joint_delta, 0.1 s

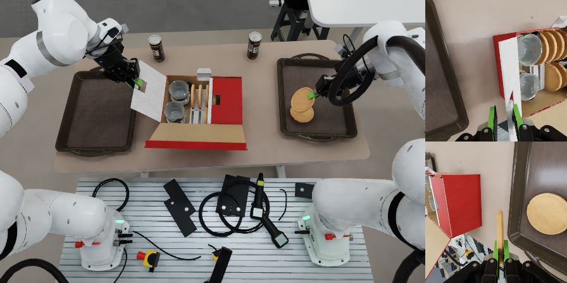R joints -5 -25 -12 -146 39 108 -32, 380 -374 155, -1 67 -75, 0 -75 -67, 8. L joints -11 -20 0 -132 -26 111 4, 418 238 220, -10 -39 -92, -7 -92 39, 25. Camera -151 -9 959, 42 0 -91, -4 -100 -1

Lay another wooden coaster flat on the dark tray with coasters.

R488545457525493472446492 L500500500500500500500499
